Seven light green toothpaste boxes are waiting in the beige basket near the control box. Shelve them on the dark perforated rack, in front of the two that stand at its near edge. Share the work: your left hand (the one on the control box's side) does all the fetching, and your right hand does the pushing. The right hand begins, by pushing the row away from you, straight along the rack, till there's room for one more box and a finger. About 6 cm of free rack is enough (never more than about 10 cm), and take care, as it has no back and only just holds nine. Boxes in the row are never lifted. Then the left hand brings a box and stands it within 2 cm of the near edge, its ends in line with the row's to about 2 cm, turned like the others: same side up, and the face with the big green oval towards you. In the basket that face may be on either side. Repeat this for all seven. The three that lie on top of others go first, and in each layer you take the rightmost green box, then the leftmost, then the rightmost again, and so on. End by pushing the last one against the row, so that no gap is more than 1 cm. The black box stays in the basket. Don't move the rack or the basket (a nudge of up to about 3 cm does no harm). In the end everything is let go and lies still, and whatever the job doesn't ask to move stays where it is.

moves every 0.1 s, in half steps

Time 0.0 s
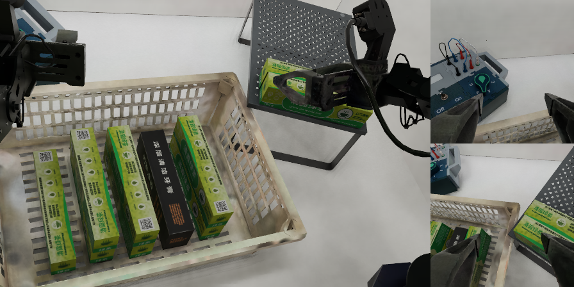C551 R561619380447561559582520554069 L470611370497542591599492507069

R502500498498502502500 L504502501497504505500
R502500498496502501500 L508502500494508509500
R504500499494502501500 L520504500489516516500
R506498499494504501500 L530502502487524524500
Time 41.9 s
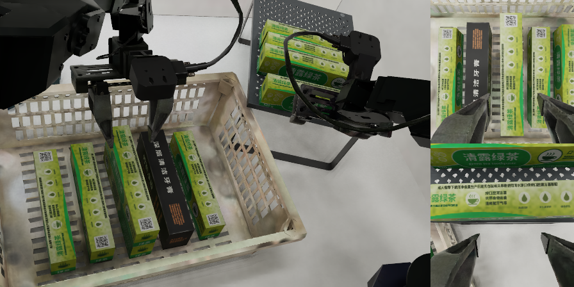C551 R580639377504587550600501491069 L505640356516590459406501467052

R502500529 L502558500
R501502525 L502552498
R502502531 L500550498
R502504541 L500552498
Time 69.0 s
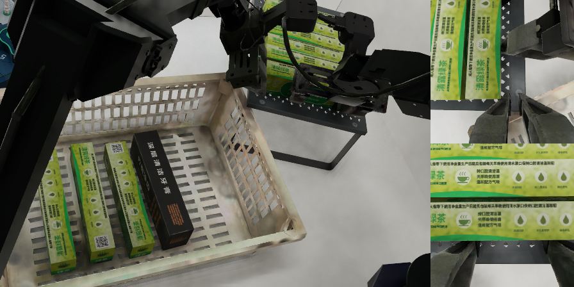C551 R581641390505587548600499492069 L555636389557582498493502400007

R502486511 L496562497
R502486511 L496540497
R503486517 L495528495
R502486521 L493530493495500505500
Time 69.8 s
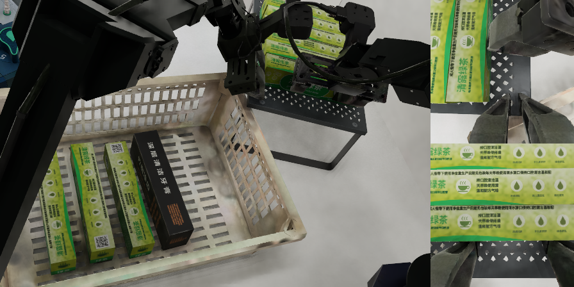C551 R582639394504587549600500492069 L556640390559581499494503400007

R502492521 L491530492495500505500
R502494521 L491530492495500505500
R501492523 L491530492493500505500
R503492523 L491530492495500505500
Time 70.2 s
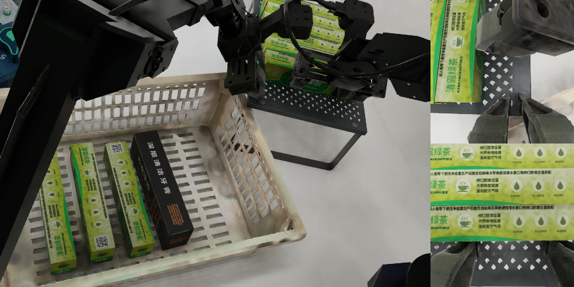C551 R582639397504587549600500492069 L556640390559581499494503400007

R504494521 L492530490495500505500
R501492516 L492530490495500505500
R502494511 L491528492495500505500
R500494508 L491530492495500505500
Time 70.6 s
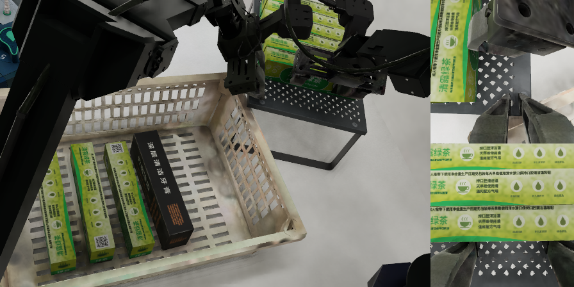C551 R582639398504587549600500491069 L556640390559581500494504400007

R503494507 L491530492495500505500
R503492507 L491528492495500505500
R503492507 L491528492495500505500
R501494506 L490532490493500505500
R501494504 L491528492495500505500
R502496502 L492528490495500505500
L492528490495500505500
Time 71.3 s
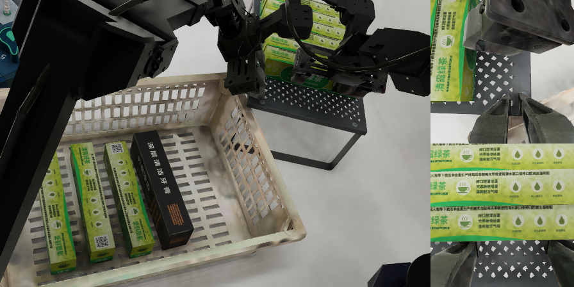C551 R582639399504587549600500491069 L556640390559581500494504400007

L491528492495500505500
L491530492495500505500
L491528492495500505500
L491530492495500505500
L491528492495500505500
L491530492495500505500
L491528492495500505500
L491528492495500505500
R503490486 L491506492495500505500
R508480471502498500500 L491484492495500505500
R516466440504498499500 L477450493495500505518
R522464413 L466416495497502504518
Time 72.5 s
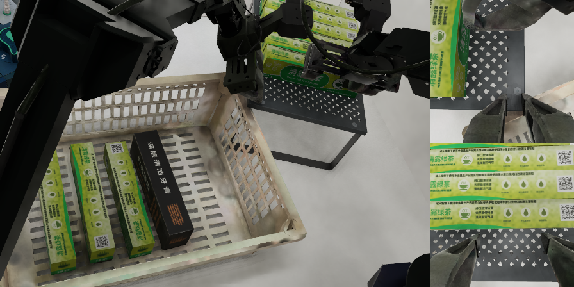C551 R585632395503584553600502491069 L554638388556582496494499400019

R521466406501498496500 L464418499502492500519
R516472409500498498500 L464444495504480501510
R515478417 L470470488504476501505
R516480420499498496500 L471482482502474502509
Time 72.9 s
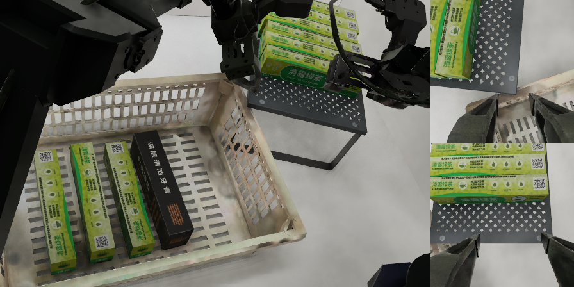C551 R588623382503582557600502491069 L549630386556583502504500400034

R519482418499498496500 L470484478502470502509
R516482420 L470486478502470502506
R516482422499498496500 L469488473501470504508
R516482422 L467490471501470504507
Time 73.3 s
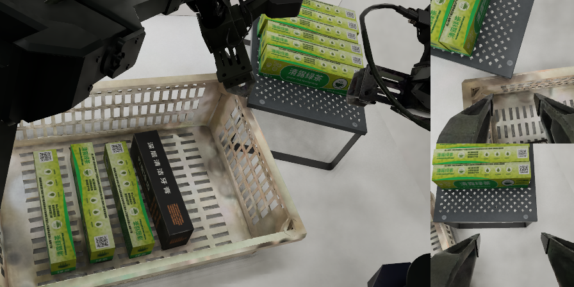C551 R591615370503580560600503491069 L543628383552584513523500403046

R514488429497498495500 L471490472501474504500
R514492442497498493500 L466494467501470504505
R513498447497498493500 L459498459501464504505
R507506465495498493500 L452502454501460504500
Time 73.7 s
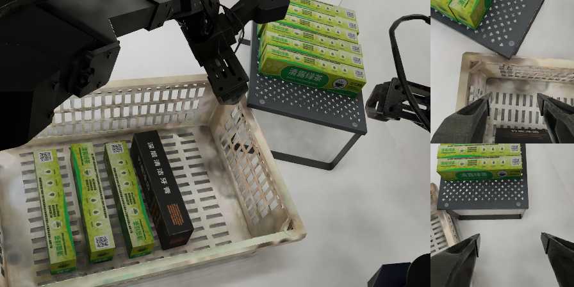C551 R594609361502578562600504492069 L536628377546585523543501410051

R502516480493498493500 L448504453501460506500
R502522492493500493500 L445508450499460506500
R501522494493500493500 L445512448499460506500
R499522494493498493500 L443514448499460506500
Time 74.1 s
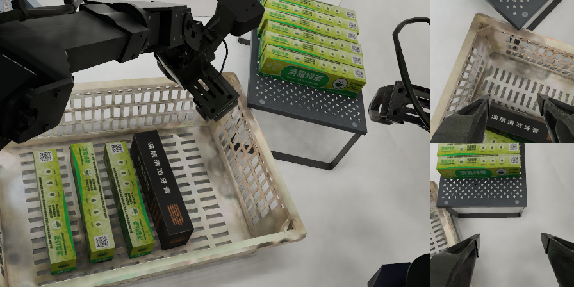C551 R594609360502578562600503492069 L528628370538587533564501423052

R499522494493498493500 L445514448498462508500
R497518495495498495500 L443514450498462508500
R498514498 L443516450498462508500
R498508498 L441518449498462508500
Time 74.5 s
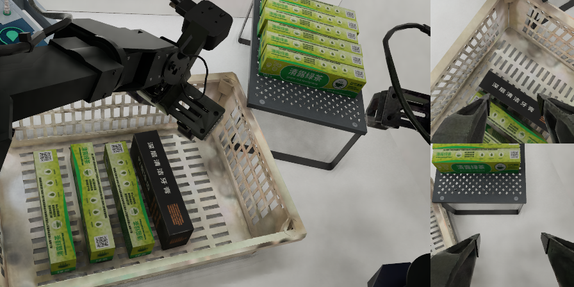C551 R594611359504580560600501492069 L517630360524588540584502446052

L441518447496462507500
L441520449496464507500
L441520447496464509500
L439522447494462509500
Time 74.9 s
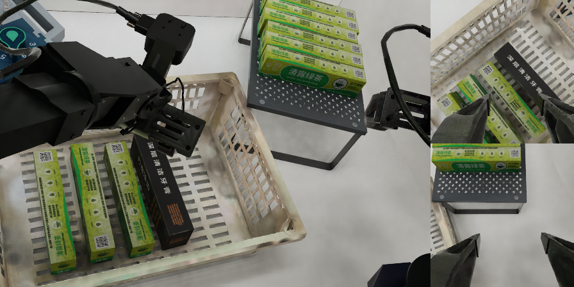C551 R594611359504580560600500492069 L508631351512589544595502470052

L439522447494462509500
L439524449492462509500
L439524449492462509500
L441534449493462507500
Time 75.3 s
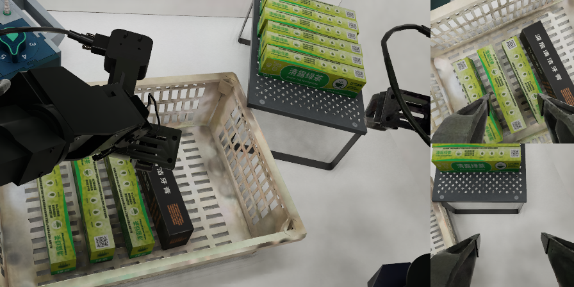C551 R594611359504580560600501492069 L498633343500591542600502495052

L441542449493462507500
L448550455493464507500
L455554460492470509500
L464550468492476509500
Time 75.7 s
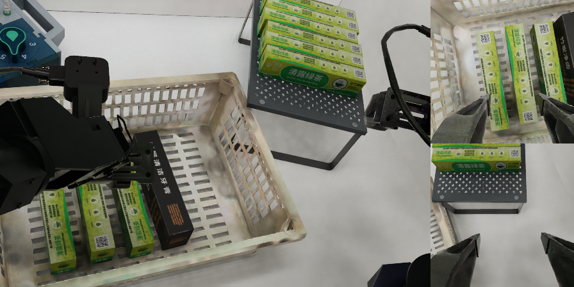C551 R594611359504580560600501492069 L490640336490592539598503519052

L478538479493488507500
L483534484493492505500
L483536484495490505500
L481538484494490507500
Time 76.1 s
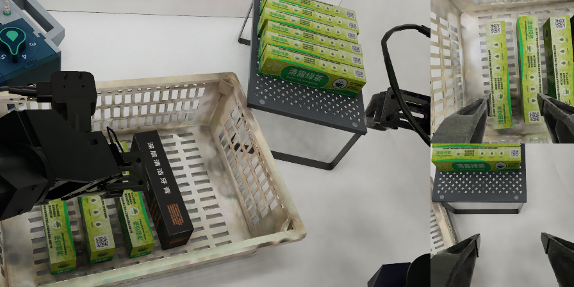C551 R594611359504580560600501492069 L488644334487592537596503526052

L482532486494492507500
L484530487494494507500
L486528487495496505500
L486528487495496505500
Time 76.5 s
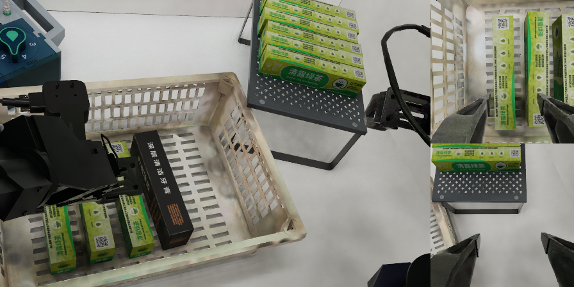C551 R594611359504580560600501492069 L487646333485592536595503530052

L486528487493494505500
L486524487493496507500
L488518489494498507500
L487516491495500505500
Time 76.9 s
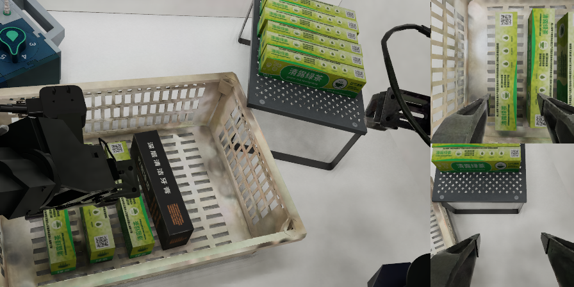C551 R594611359504580560600501492069 L487648332485593534594503533052

L489514492495500505500
L490514490495500505500
L489512492494500507500
L489512492494500507500
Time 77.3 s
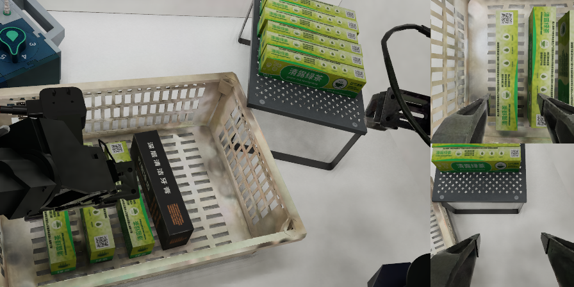C551 R594611359504580560600501492069 L487649332484593534594504533052

L491508494
L495506495
L496504497
hold
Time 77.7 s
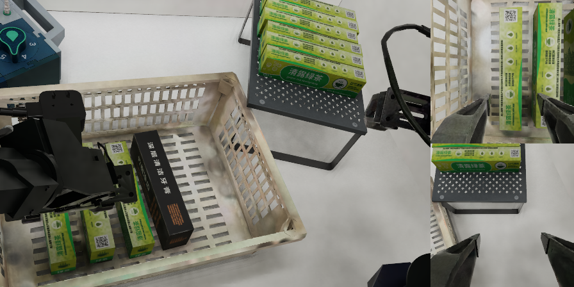C551 R594611359504580560600501492069 L486650331482593532594506533052

hold
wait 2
L496528499
L490558500
L492550500
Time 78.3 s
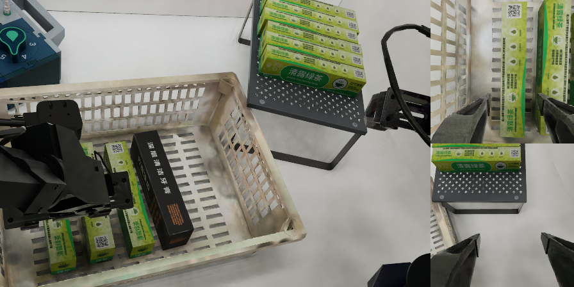C551 R594611359504580560600501492069 L485654331482593532594507534052

L494546499
L498548500
L500546498
L498536498
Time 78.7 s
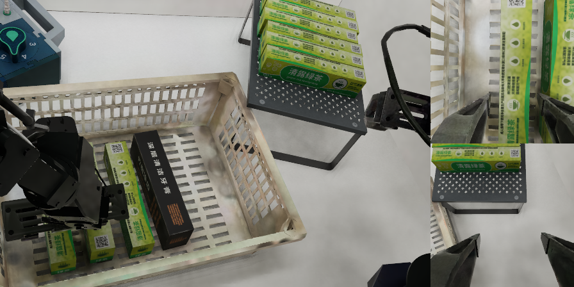C551 R594611359504580560600501492069 L485663331482593532594506534052

L498524498500506500494
L498514500500504500494
L496508497500502500494
L496504497
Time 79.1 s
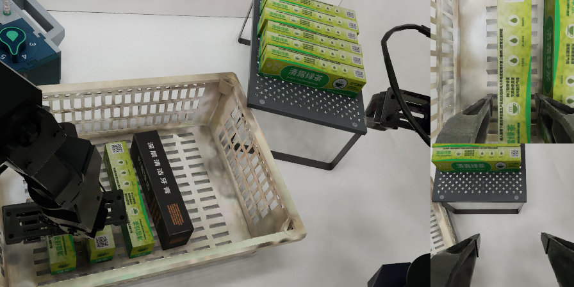C551 R594611359504580560600501492069 L485666331483593533594506532045

L496504497500500502460
L496502497500500502460
L496500497498500500470
L498500498500500500475
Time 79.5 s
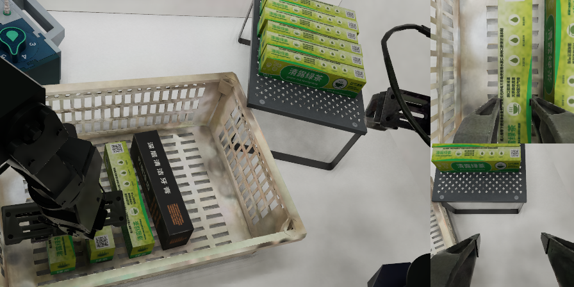C551 R594611359504580560600501492069 L484666331483593533595506532026

L498500498500500500475
L498500498500500500475
L500488498
L500476498
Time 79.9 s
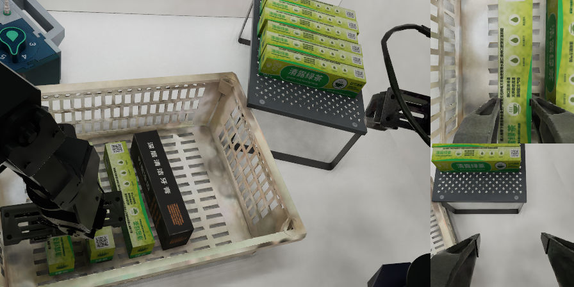C551 R594611359504580560600501492069 L484665331483593532595507532026

L504442503
L505418505
L509394506503496496490
L513382509503494495490
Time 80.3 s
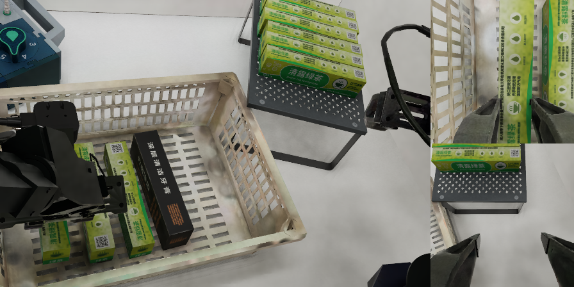C551 R594611359504580560600501492069 L483654330481593532595509531026

L514380509503496495490
L514382509503498495490
L513404509
L512424511
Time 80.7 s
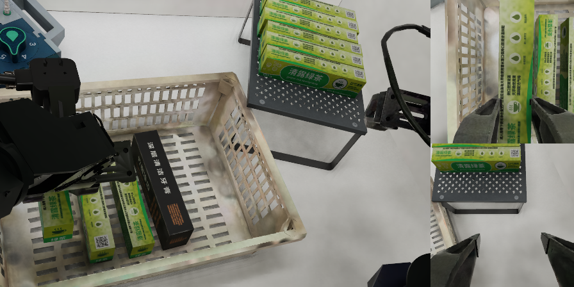C551 R594611359504580560600501492069 L483635330482593531594508533026

L510454512
L510472512
L509482514
L509484514
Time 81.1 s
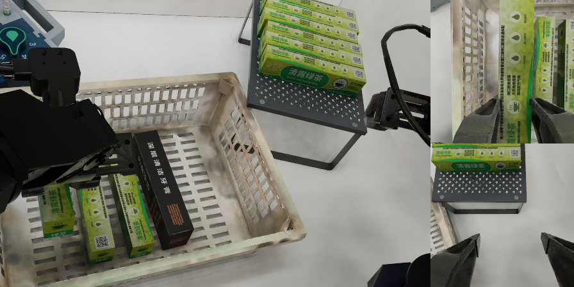C551 R594611359504580560600501492069 L484632329482594530594508533026

L511486517
L509486514
L508490512
L505494507
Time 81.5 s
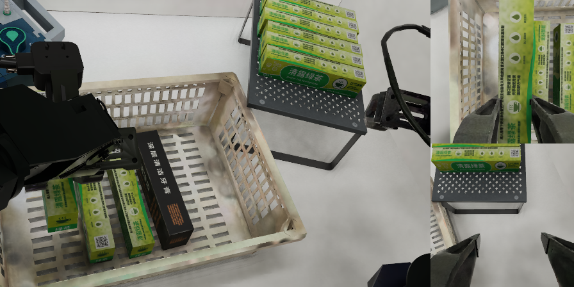C551 R594611359504580560600501492069 L484631331483593532594506533026

L503496505
hold
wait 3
L509494506500506500490
L516490511500512500490
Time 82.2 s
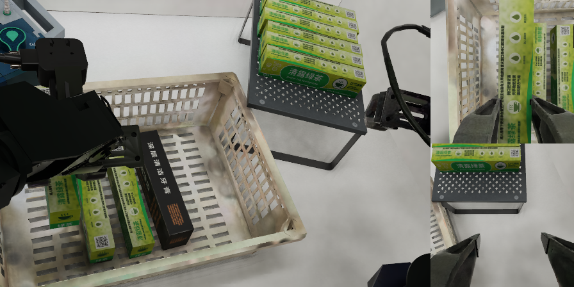C551 R594611359504580560600501492069 L486630332483593533595506530026

L531480521500524500490
L540472524500532500490
L549466530500538498490
L552464533498540498490
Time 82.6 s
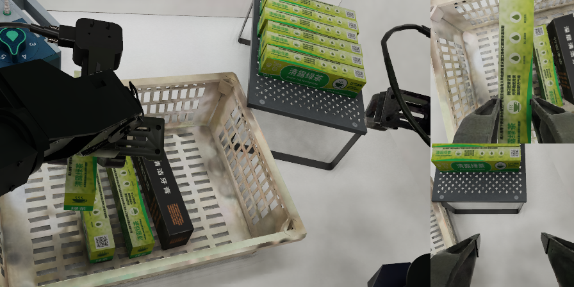C551 R594611359504580560600501492069 L492625337490593536599507509026

L554466535498540498490
L556466536501540496490
L558470536501540496490
L559472539501540496490
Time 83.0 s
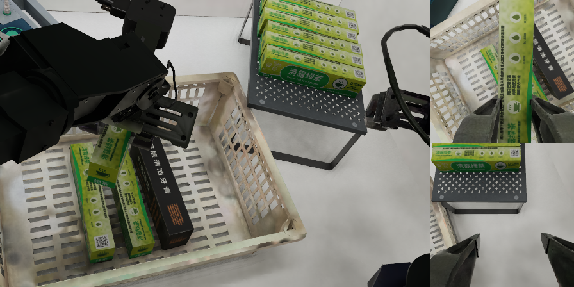C551 R594611359504580560600501492069 L501620343500593537598507482026

L561480539499540496490
L563482541499540496490
L565488544499538496490
L565490544501538496490
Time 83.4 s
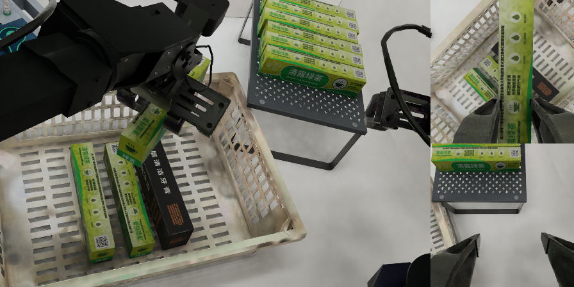C551 R594611359504580560600501492069 L512618351510593535589507456026

L566492546501538494490
L566494546499538494490
L568494548499538494490
L568496547499538494490
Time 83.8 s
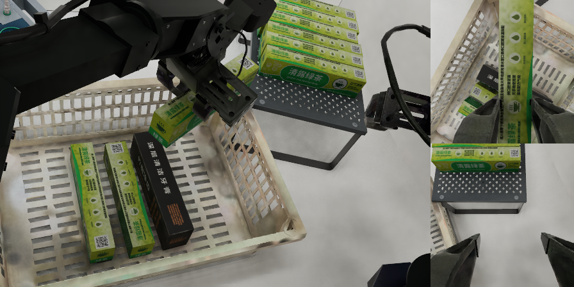C551 R594611359504580560600501492069 L523618357518594530576506435026

L566494548501538494490
L564494548499538494490
L564492548499538494490
L564492548499536494490
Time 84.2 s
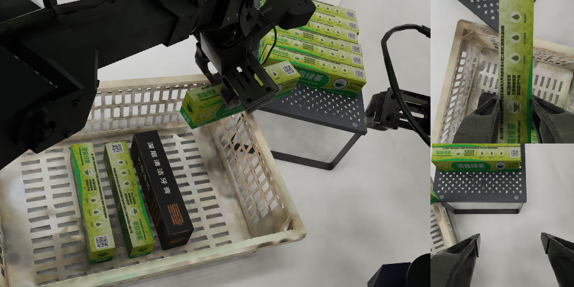C551 R594611359504580560600501492069 L536620367527594523553506415026

L564488548499536494490
L564488548499538496490
L564488546499538496490
L564486546499538494490
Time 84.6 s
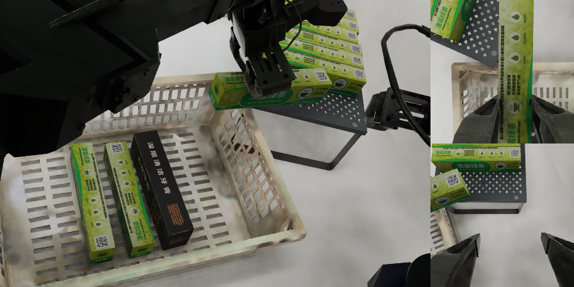C551 R594611359504580560600501492069 L547621375531594514529505404026

L567484544499538494490
L567482544499538494490
L569488541499536494490
L572496537499534494490
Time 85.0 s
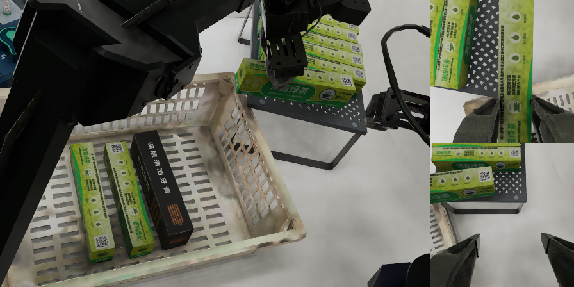C551 R594611359504580560600501492069 L558624384534594505506503400026

L564494527500526492490
L558502516500518492490
L551502510502510492490
L545504507501506494490
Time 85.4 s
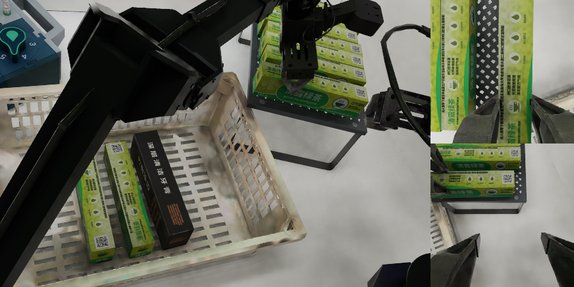C551 R594611359504580560600501492069 L567629388534594501495502400026

L540494504501504494490
L524494503501502494490
L512492500502500492490
L506488499502500492490
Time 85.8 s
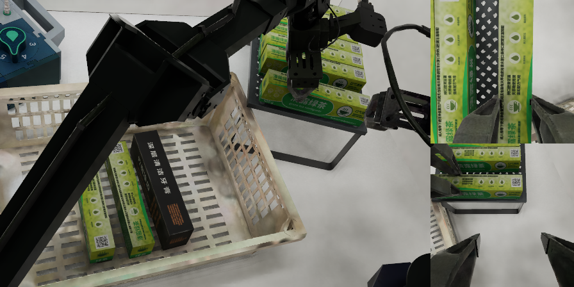C551 R594611359504580560600501492069 L570633389535594500493503400026

L504486499501500494490
L501490496
L501492496
L500494498
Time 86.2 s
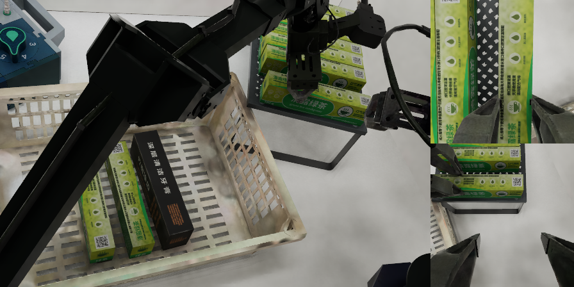C551 R594611359504580560600501492069 L571634389536593501493504400026

L498496498
L499500494
L497500495
L497500493
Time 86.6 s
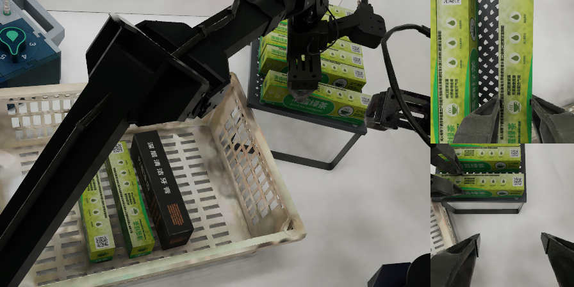C551 R594611359504580560600501492069 L571634390536593502493504400026

L497500495
L497500493
L495500495
L497500493
L495500495
L495500495
L497500493
L497500493
L495500495
L497500495
L497500493
L497500493
L497500493498498498524
L497500493498498498524
L497498493498498498520
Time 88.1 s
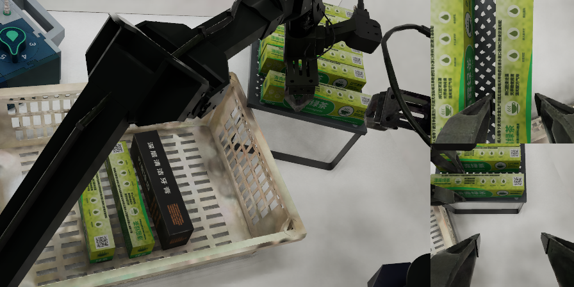C551 R594611359504580560600501492069 L571637389536593501493503400047

L501486496
L502480500
L500478502
L500482502
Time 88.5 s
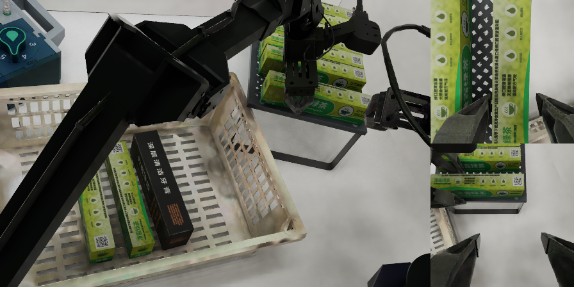C551 R594611359504580560600501492069 L571637388536593500493502400049

R492516511 L500456502
R485532522496500499500 L500432502
R477552532492500500500 L495422505499500494506
R474564538490502500500 L490424510500500488506
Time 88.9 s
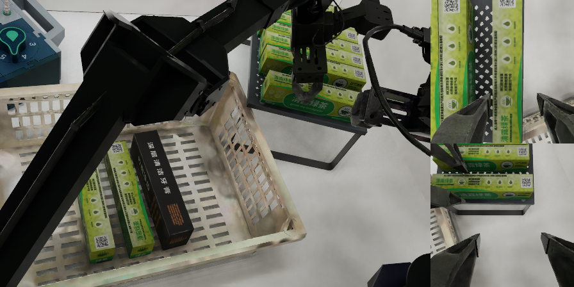C551 R590617363503581558600501493069 L571628387538592499492502400053

R474566540490502500500 L485432513499498485500
R472566539492502500500 L463462513499498484495
R471568541492502500500 L443488509498498481495
R471568541492502500500 L431508506498498479500
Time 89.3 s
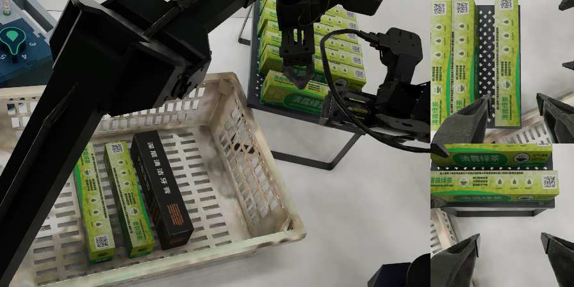C551 R585629370505585553600500492069 L565623388547588498492502400050

R479542531 L447508508497496487500
R479532541497500504500 L458512504497496487495
R479534555497500504500 L462516498497498485495
R481532555 L466516497497498485500
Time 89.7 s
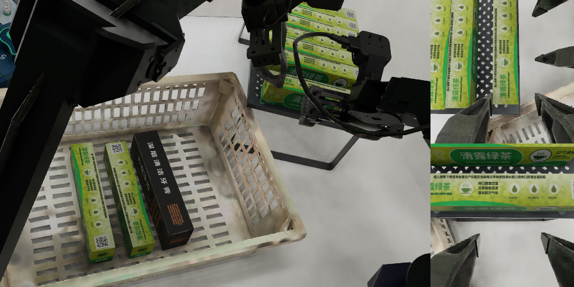C551 R582637376505587550600499492069 L557625388555584497492501400046

R489516563 L473518505498496491475
R495502573 L487522505496498497475
R501494574 L498540500498500500473
R504492568 L500562500498500500486
